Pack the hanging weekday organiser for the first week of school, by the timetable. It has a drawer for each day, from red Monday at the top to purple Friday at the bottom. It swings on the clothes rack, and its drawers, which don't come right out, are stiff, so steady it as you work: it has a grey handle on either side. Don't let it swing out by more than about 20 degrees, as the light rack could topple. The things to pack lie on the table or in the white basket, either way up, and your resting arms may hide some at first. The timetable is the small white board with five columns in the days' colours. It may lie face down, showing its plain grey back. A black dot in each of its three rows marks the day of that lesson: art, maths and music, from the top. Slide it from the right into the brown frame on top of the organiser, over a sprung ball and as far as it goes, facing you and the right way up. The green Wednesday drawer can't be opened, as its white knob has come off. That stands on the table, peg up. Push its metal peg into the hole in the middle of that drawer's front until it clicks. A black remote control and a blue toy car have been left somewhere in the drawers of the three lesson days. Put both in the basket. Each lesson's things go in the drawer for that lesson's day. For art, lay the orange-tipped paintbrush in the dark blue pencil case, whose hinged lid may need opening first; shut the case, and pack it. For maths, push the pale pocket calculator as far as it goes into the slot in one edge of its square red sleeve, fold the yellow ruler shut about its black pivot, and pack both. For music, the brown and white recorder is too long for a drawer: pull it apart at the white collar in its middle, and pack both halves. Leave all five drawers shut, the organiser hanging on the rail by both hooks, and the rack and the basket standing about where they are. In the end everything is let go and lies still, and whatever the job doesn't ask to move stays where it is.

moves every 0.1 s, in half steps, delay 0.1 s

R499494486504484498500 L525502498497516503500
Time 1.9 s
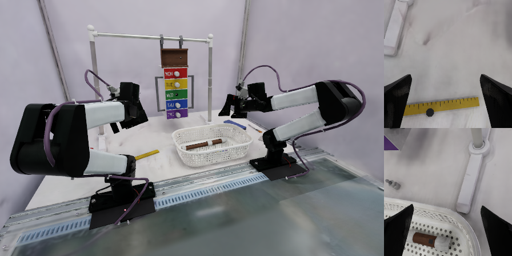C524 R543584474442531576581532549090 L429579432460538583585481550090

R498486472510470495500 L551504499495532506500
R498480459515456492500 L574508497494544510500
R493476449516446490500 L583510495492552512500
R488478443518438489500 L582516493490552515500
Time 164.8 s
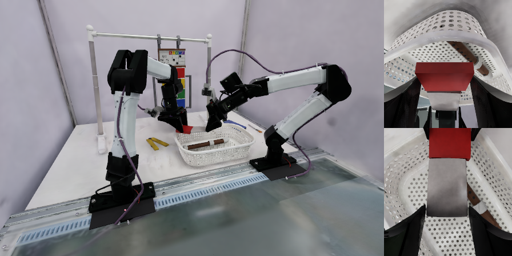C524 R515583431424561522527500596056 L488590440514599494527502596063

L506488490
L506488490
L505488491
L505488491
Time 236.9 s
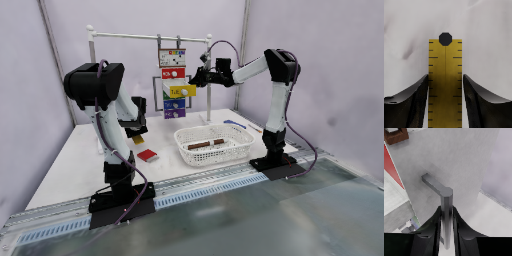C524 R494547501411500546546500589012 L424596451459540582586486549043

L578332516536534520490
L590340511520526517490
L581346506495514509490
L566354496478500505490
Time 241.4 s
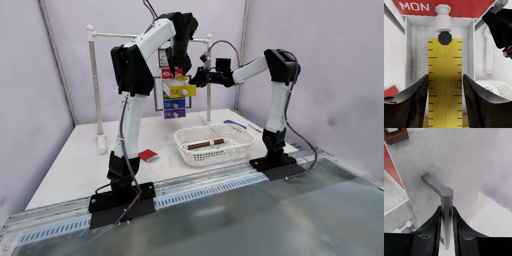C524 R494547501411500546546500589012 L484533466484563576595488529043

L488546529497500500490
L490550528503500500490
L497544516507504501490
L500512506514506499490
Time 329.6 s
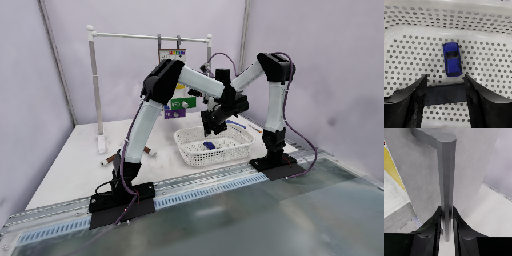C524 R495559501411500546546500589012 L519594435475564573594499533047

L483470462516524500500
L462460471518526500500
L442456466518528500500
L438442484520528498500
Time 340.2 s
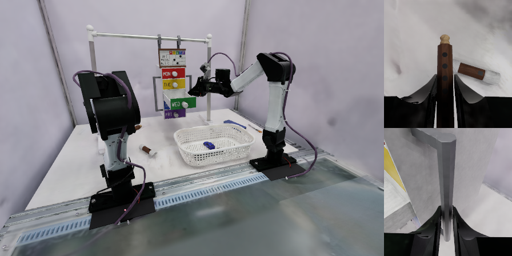C524 R495559501411500546546500589012 L437582437533546582592504461020

L540384549487442502490
L538386545489440504490
L535386545490440505490
L534390547491440508490
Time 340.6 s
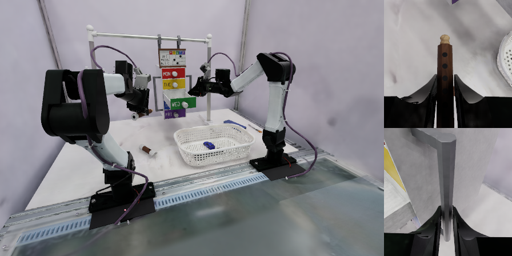C524 R495559501411500546546500589012 L451564444520551583597504474020

L536396547492438509490
L541396548494438510490
L539422544494440510490
L536444541495442512490
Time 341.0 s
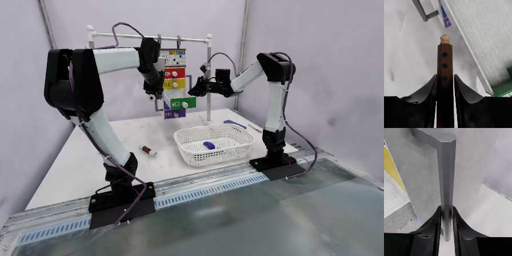C524 R495559501411500546546500589012 L465549452504557582599507491020

L526466535495446512490
L509476523498456512490
L505480522502460510490
L503478518504466508490
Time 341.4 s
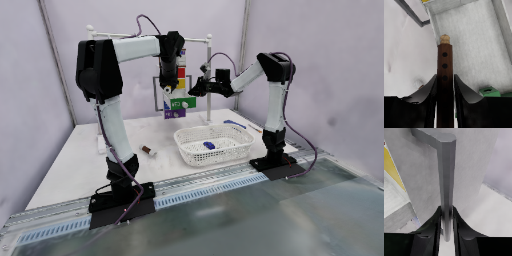C524 R495559501411500546546500589012 L473548456488561578599511507020

L508476522506468508490
L512480520505474507490
L504484517505476507490
L500482516505480507490
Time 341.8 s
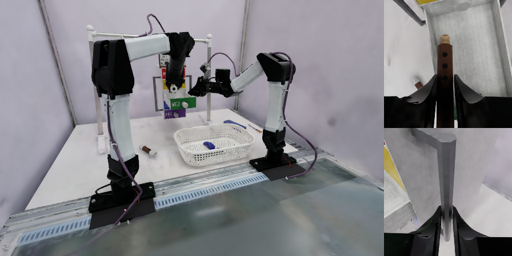C524 R495559501411500546546500589012 L477547459480563575598514515020

L498478514508482506490
L498478514508482506490
L501480514508484506490
L500482516508484506490
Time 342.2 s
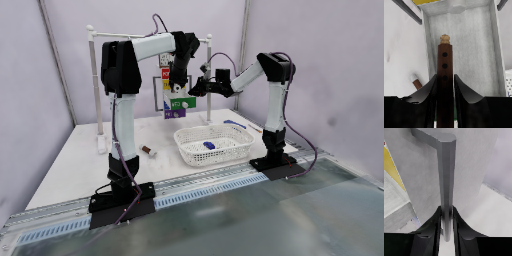C524 R495559501411500546546500589012 L479547460476563574597514520020

L495484512508486506490
L489482509508488506490
L487480510509490505490
L487478510510490506490
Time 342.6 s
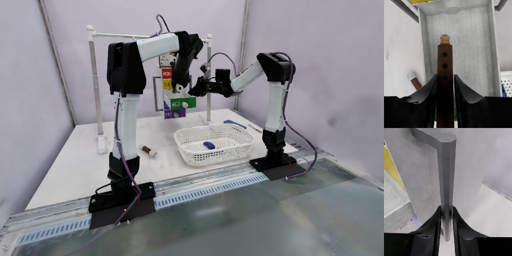C524 R495559501411500546546500589012 L481547460474564573596515522020

L488480511510492506490
L488480511510492506490
L490482512509494505490
L492486509507496504490
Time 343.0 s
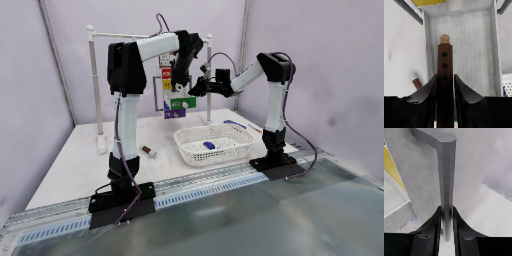C524 R495559501411500546546500589012 L479546461471561574596516524020

L496492505
L499498504
hold
hold
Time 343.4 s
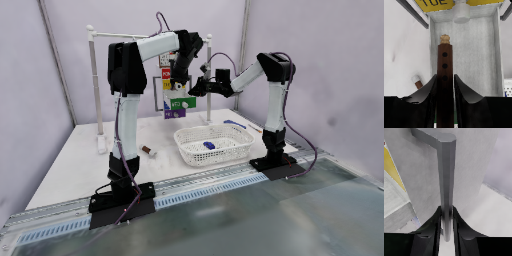C524 R495559501411500546546500589012 L479545461469559574595517526020

L503500503
L503502503
hold
hold
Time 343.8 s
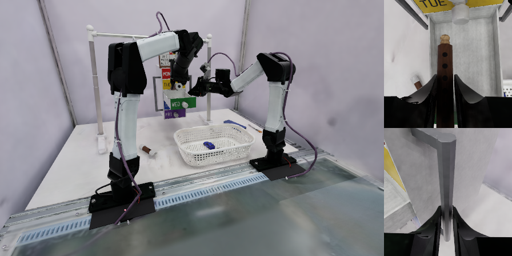C524 R495559501411500546546500589012 L479544462469559575595516526020

hold
L500504497
L500504497
L500504497
L501518498
L500534500
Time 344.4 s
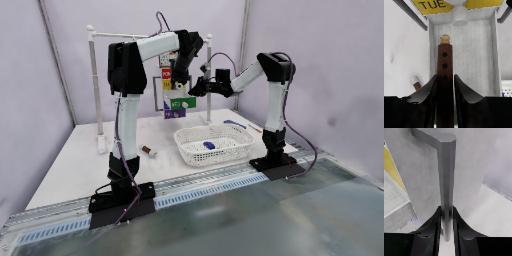C524 R495559501411500546546500589012 L479545462469559575595516526020

L500542503
L499532507
L498504521508500494490
L493486533511502491490
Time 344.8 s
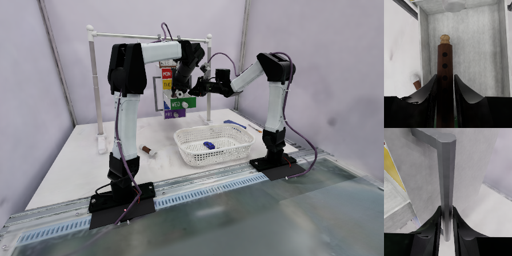C524 R495559501411500546546500589012 L479555462467561572595522525020

L487476544511500491490
L483480548506500492490
L487490547507502495490
L494496547508504496490
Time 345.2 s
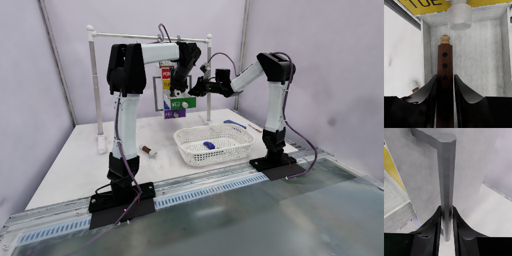C524 R495559501411500546546500589012 L476553468467559574595519527020

L502508535513504498490
L503518524516502500490
L502524513516502500490
L501498508517500499490
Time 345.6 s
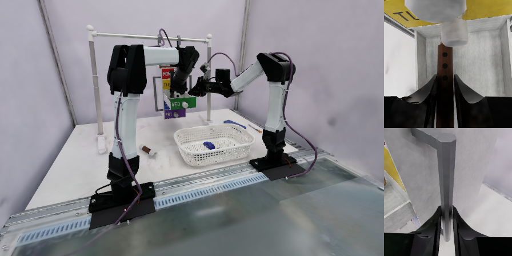C524 R495559501411500546546500589012 L476560472467557576594520526020

L499480507519500496490
L500484506518500497490
L497490503518500500490
L497494500518500500490
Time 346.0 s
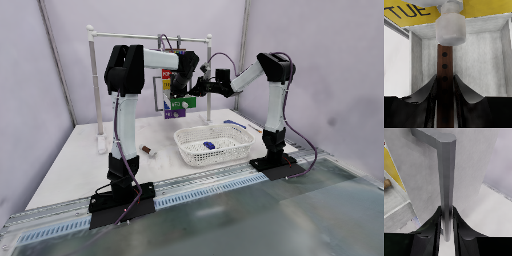C524 R495559501411500546546500589012 L476560473468551580595518527020

L497494500516498500490
L497492500510498501490
L497492500506500500490
L497492500
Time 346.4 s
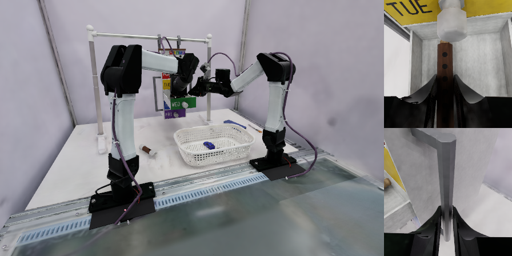C524 R495559501411500546546500589012 L476561473467547582594518528020

L497492500
L500492500
L500492500
L500492500
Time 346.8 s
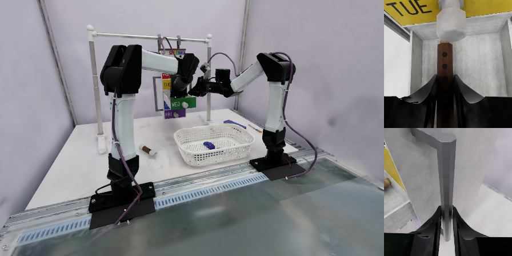C524 R495559501411500546546500589012 L476561473467546582594518528020

L500492500
L500492500
L500492500
L500492500
L500492500
L500494500
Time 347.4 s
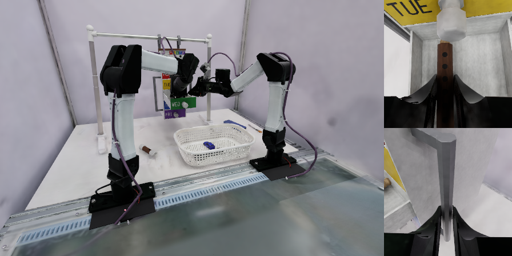C524 R495559501411500546546500589012 L476560473467546583595518527020

L500494500
hold
hold
hold
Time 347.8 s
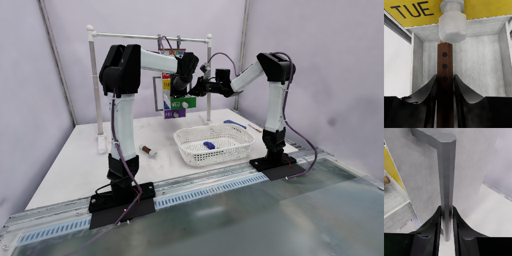C524 R495559501411500546546500589012 L477559473468546583595516527020

hold
L500502500500498500515
L498502499500498500515
L498502499500498500514
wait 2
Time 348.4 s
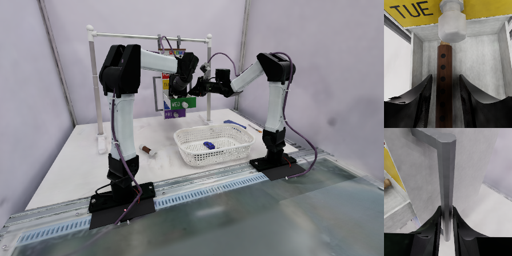C524 R495559501411500546546500589012 L477559473468546583595516527034

hold
hold
L498474499
L498448499
L492422494
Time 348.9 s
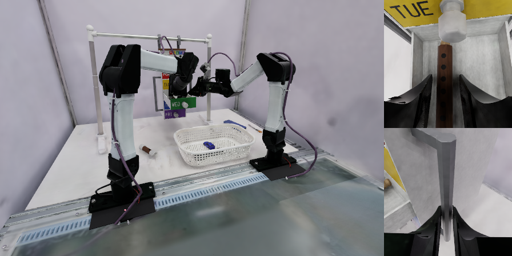C524 R495559501411500546546500589012 L476557472468546583595516527034

L488414487500496500500
L466452463494492500500
L445484441489486501500
L428502424487482500500
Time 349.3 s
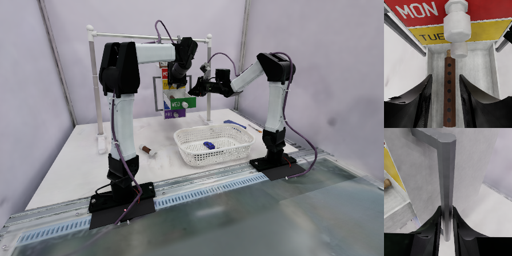C524 R495559501411500546546500589012 L475545470469544584595513529034

L438506437490484499500
L439512435493482499500
L442522432493480499500
L438534421490478499500
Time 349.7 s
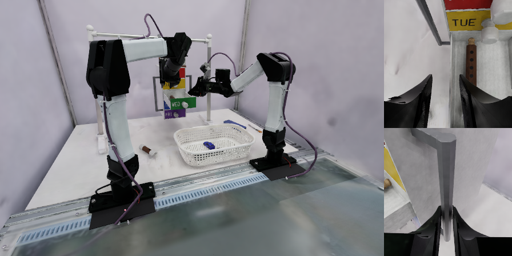C524 R495559501411500546546500589012 L467543461465547581593510535034

L448526438493482499500
L455530436494480498519
L462542431494480498519
L461558420491478498514
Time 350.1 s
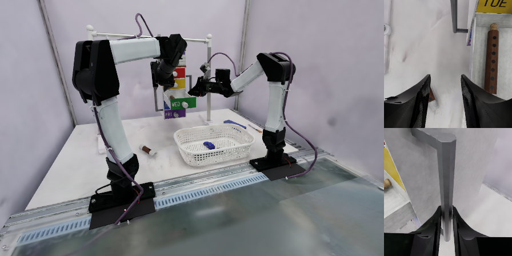C524 R495559501411500546546500589012 L460546451460549578590507542051

L471548436492482501500
L478548437494482500500
L482554435496480499500
L479572422493478499500
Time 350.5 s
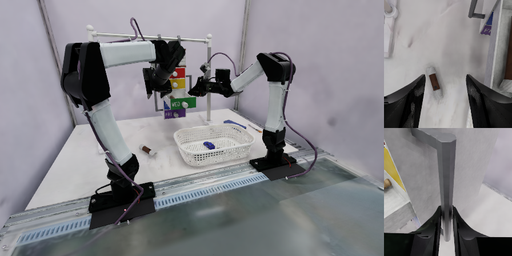C524 R495559501411500546546500589012 L458552442456552574587505548052

L481556436494480500500
L476560448496480502500
L472568455496478502500
L468588452494478500500
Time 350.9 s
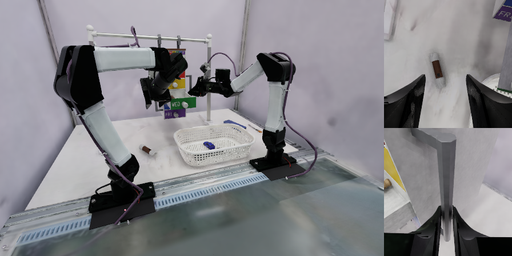C524 R495559501411500546546500589012 L456561433453555569583502555052

L474566462496482502500
L474566478499484502500
L475570495499484502500
L470590501499484502500
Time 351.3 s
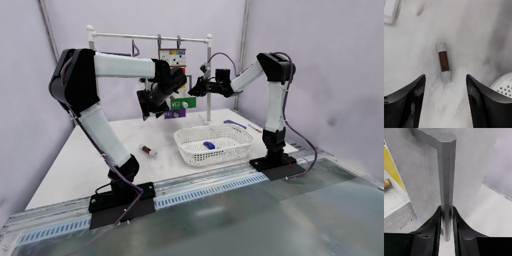C524 R495559501411500546546500589012 L453572429449557564579502561052

L479570506499486502500
L481568516501488498500
L486572525503490497500
L480590527498488499500
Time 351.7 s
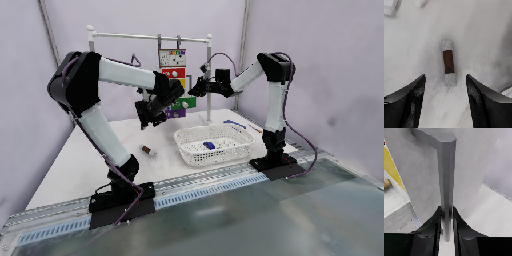C524 R495559501411500546546500589012 L449582430446557562575500566052

L483578523494492500500
L492568522496496499500
L494558519496498499500
L493560515494498500500
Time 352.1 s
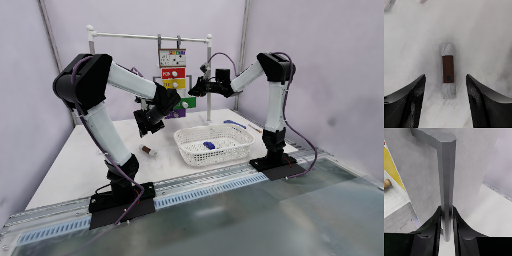C524 R495559501411500546546500589012 L447591433443557559571497570052

L492558512492498501500
L494552508490500502500
L493544505492500501500
L493542502490502502500
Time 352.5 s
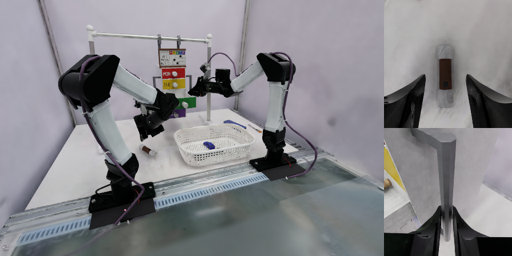C524 R495559501411500546546500589012 L446596435443557558569496572052

L493542499489502504500
L491542498489500504500
L491542498489500504500
L491536495489500504500
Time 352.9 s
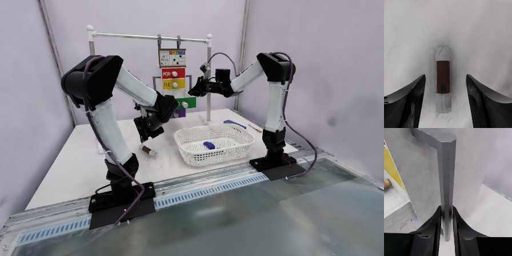C524 R495559501411500546546500589012 L445599436443558558569495572052

L494530492489502504500
L495526490488502505500
L495526490488502505500
L493526489488502505500
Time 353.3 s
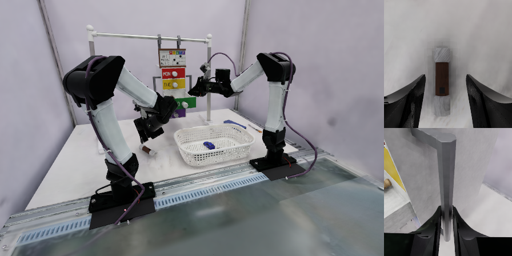C524 R495559501411500546546500589012 L445599437443558558568495573052

L493524489488502505500
L493522489488502505500
L496514492492502504500
L498508496
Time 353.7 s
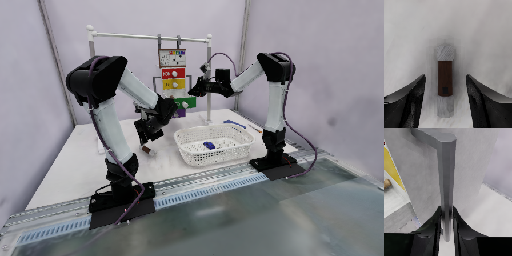C524 R495559501411500546546500589012 L445602436442559556569499572052

L498502496
hold
hold
hold
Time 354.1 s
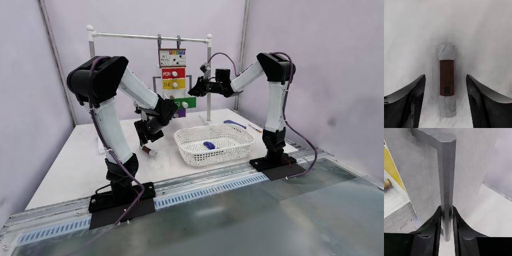C524 R495559501411500546546500589012 L444603436442559556569500572052

L501514498
L501530498
L503540500
L505538504
L509528511505500497500
L511514515510498495500
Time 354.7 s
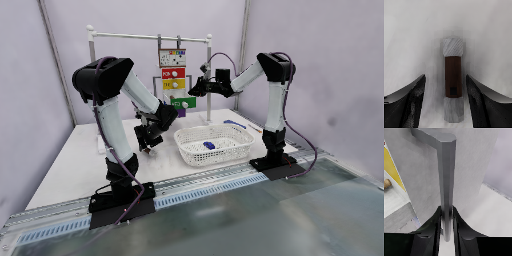C524 R495559501411500546546500589012 L444609434441560554569504572052

L510510513508498496500
L509510511508498496500
L508514509507500495500
L509516508505500497500
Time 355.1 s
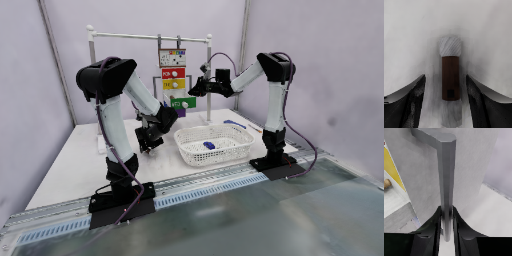C524 R495559501411500546546500589012 L444612434441560554569504572052

L509516508507498495500
L509510511507498495500
L509506508507498495500
L509500508508498496500
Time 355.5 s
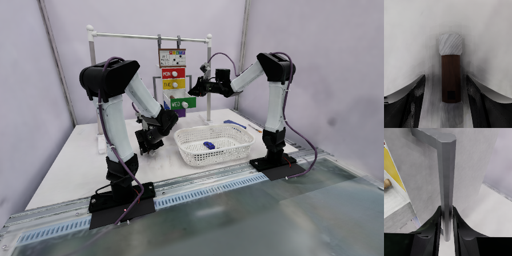C524 R495559501411500546546500589012 L444614434441560554569504572052

L509500508505498497500
L508500506505498497500
L508500506505498497500
L508498506505500497500
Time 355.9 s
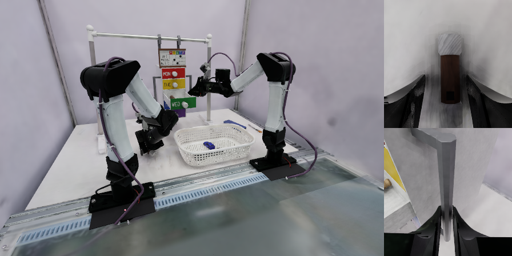C524 R495559501411500546546500589012 L444614435441560554569503572052

L506498505
L503498503
hold
hold
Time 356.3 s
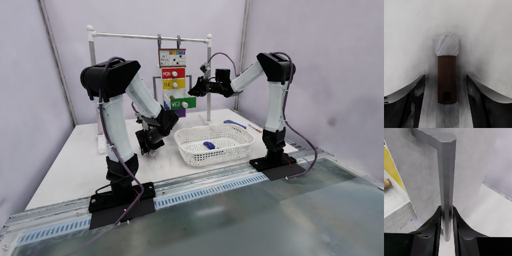C524 R495559501411500546546500589012 L445614435442560555569500573052

hold
hold
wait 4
L500498500502500501460
L500498500502500501460
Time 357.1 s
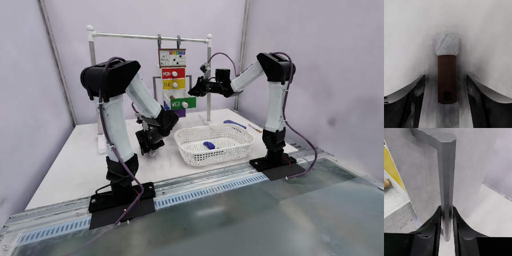C524 R495559501411500546546500589012 L445614435442560555569501573043

L500498500502500501460
L499498502500500500478
L499498502500500500478
L499498502500498500478
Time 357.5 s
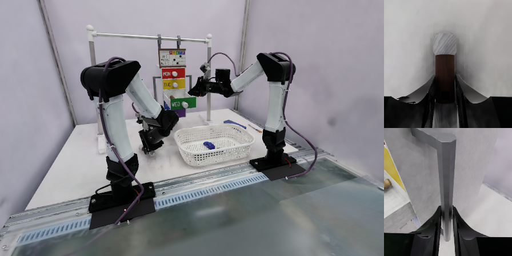C524 R495559501411500546546500589012 L445614435442560555569501572023

L499466502
L499434502
L503396503502502501490
L509368508503506500490
L510356501499512502490
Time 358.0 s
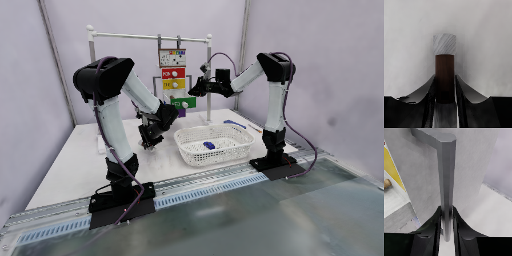C524 R495559501411500546546500589012 L446602437443559558569496572023

L511354491493516505490
L516356485488520508490
L522358480487522510490
L533364476484524510490
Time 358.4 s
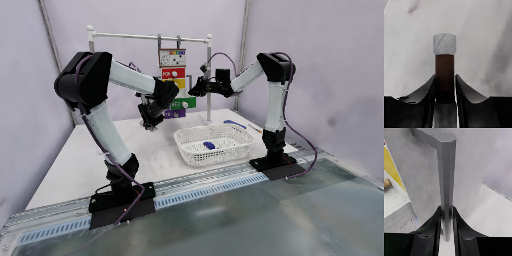C524 R495559501411500546546500589012 L450578439448556564574492567023

L542370472484526510490
L556376468484528510490
L567386468484528510490
L579404478482528511490
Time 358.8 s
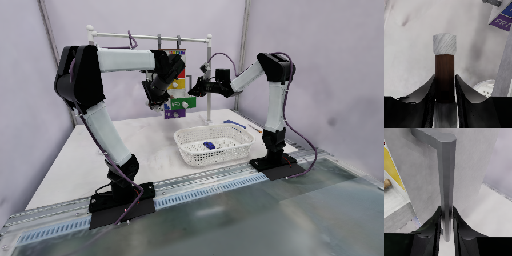C524 R495559501411500546546500589012 L460555438458556571583492555023

L584414490484526513490
L572440514488520511490
L559460532489518509490
L549478547491516511490
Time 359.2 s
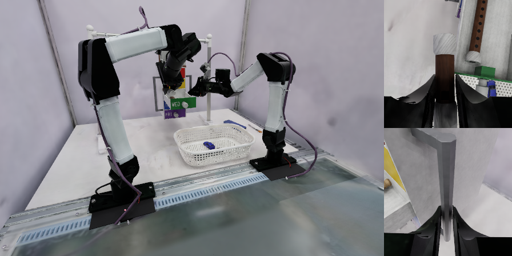C524 R495559501411500546546500589012 L475543440466557575590495544023

L534486537492514509490
L534494550493514505490
L531502563495514503490
L539498580497514500490
